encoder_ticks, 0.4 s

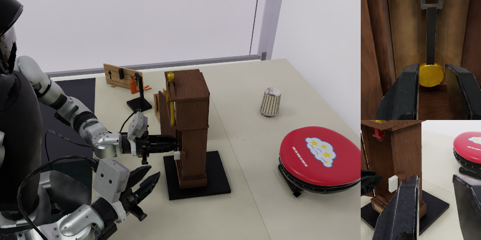R joints 17 -84 -2 -24 76 -19 19, 287 -159 220, 76 65 1, 65 -76 0, 21. L joints -34 22 -54 -7 -32 4 56, 353 21 122, 99 -11 -1, -11 -99 -2, 17. Camera 280 -577 679, 12 77 -63, 99 -16 -1
2244,1094,2024,1775,2910,1828,2268,21,1661,2302,1430,1973,1683,2094,2690,17

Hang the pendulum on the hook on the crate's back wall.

2244,1094,2024,1775,2910,1828,2268,21,1657,2299,1431,1971,1684,2089,2689,16
